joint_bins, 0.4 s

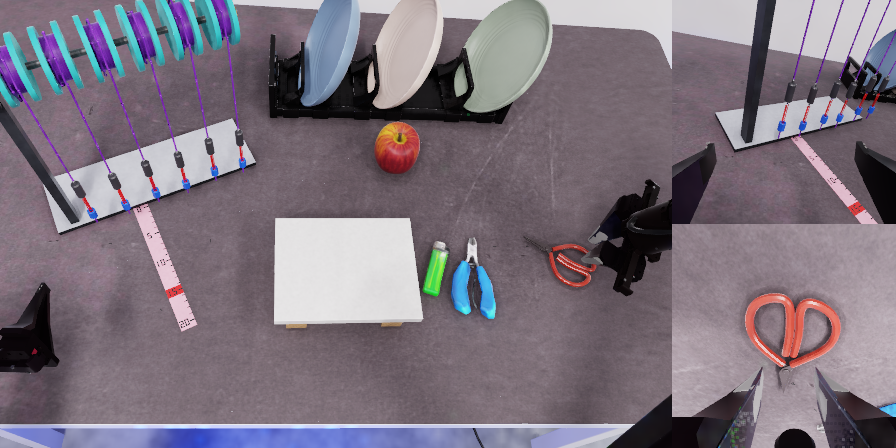R joints -31 109 80 -55 -19 90, 351 -448 63, 23 23 -95, -87 49 -9, 33. L joints 1 8 9 -14 7 -11, 234 286 157, 97 -14 -22, -9 -97 22, 92. Camera 8 -19 712, 50 -8 -86, -3 -100 8

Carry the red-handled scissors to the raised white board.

127 135 135 124 127 132 87 128 128 128 128 128 128 254
